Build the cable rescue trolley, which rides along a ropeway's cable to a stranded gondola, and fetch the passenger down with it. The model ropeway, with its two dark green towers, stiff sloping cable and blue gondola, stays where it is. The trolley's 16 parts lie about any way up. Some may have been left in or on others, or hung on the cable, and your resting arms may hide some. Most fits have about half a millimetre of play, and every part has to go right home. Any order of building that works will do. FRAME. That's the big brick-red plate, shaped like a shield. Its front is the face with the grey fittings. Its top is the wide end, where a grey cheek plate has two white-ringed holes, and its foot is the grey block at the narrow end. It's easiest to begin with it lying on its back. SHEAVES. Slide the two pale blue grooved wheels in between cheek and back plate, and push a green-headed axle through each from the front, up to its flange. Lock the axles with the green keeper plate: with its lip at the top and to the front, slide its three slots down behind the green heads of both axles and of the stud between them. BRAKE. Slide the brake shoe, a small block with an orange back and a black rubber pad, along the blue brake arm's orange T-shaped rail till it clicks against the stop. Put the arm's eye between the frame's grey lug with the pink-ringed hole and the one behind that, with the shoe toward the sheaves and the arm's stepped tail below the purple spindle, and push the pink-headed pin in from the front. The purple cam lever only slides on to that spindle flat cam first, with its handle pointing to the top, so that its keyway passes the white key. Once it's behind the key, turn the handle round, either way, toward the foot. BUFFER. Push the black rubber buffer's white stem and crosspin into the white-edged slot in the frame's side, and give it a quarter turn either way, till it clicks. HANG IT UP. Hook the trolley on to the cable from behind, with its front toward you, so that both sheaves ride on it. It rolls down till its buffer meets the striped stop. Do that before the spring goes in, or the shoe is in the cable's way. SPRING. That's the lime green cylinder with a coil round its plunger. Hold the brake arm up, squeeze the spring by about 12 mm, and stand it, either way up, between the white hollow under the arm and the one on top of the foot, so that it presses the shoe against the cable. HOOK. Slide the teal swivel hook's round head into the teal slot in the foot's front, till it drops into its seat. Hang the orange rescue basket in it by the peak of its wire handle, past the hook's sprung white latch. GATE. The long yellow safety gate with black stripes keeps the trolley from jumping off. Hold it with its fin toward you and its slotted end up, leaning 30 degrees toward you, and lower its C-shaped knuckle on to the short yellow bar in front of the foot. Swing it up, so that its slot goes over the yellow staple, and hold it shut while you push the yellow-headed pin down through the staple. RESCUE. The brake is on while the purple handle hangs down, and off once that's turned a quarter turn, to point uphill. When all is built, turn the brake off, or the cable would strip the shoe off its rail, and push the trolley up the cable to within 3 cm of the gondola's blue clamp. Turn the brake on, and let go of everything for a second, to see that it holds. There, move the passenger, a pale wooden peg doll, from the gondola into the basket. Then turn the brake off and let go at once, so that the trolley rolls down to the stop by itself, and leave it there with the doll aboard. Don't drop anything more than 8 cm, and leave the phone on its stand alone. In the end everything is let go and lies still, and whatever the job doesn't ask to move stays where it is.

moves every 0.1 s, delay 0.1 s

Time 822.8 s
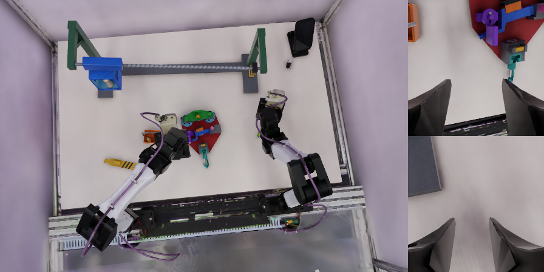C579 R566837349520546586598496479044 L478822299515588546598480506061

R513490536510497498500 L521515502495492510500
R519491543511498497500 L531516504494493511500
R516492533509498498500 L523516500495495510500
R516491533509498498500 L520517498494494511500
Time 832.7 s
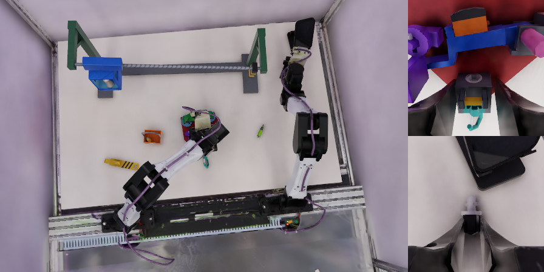C579 R588844391519546587598500479019 L497844305494594534599500517038

L500500500500500500462
L500500500500500500462
L500500500500500500462
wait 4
R498493491
R496485482
R495478473
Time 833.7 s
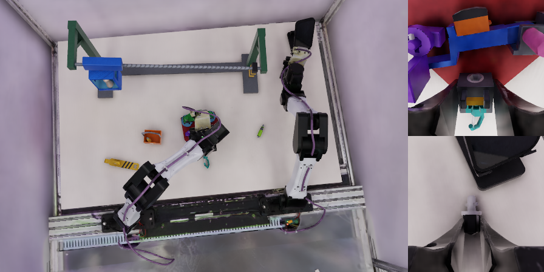C579 R588844390519547586598499479019 L497844305494594534599500517038

R496471469
R489468469500497502490
R482471466497495505490
R479480467495494507490
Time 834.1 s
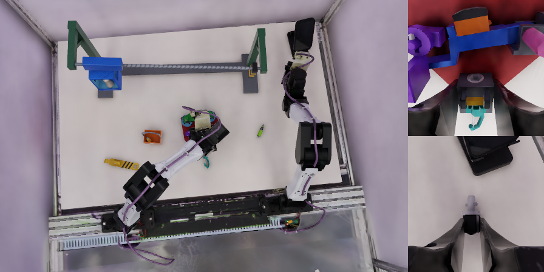C579 R588836382519548586598499479019 L497844305494594534599500517038

R472486464492492509490
R468491461490490511490
R465494457488489512490
R471497465490491511490
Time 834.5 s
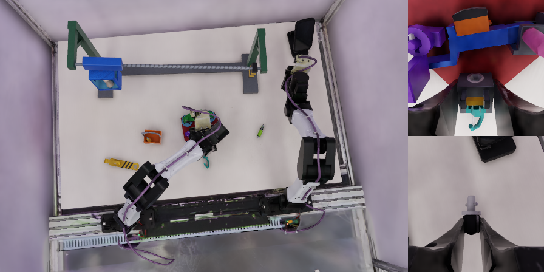C579 R582828371510554583599505485019 L497844305494594534599500517038

R471496465490491511490
R470498463489490511490
R466497456487489512490
R470498464490491510490
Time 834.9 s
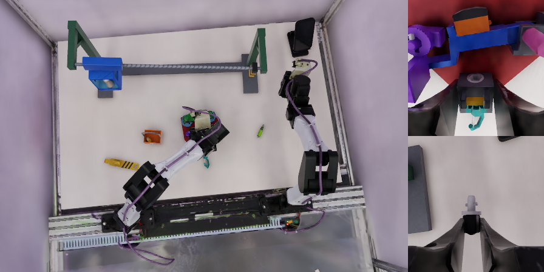C579 R576823362499561579599513491019 L497844305494594534599500517038

R470496463490491511490
R469498461488490512490
R467498455486489513490
R471499463489491511490
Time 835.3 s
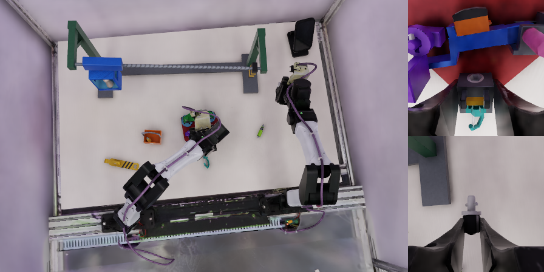C579 R570819354490566575598520496019 L497844305494594534599500517038

R470496462489490511490
R469495461488490512490
R467493456487489513490
R472493465490491511490
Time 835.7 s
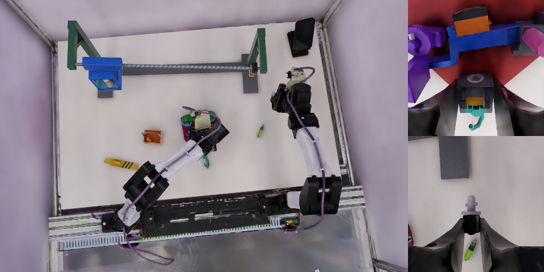C579 R564817344479571567596528501019 L497844305494594534599500517038

R471489466490491511490
R470488465490490512490
R466485461489489513490
R471485469492491511490
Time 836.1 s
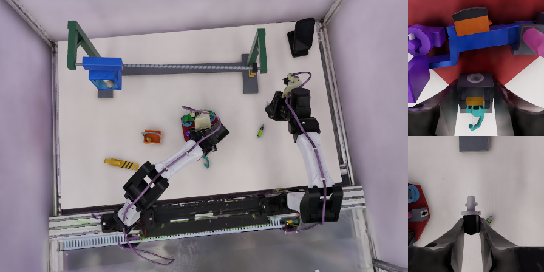C579 R558814334468575558593536505019 L497844305494594534599500517038

R471482468491491512490
R470483466490490513490
R469483463488489514490
R469482464487488515490 L500485500
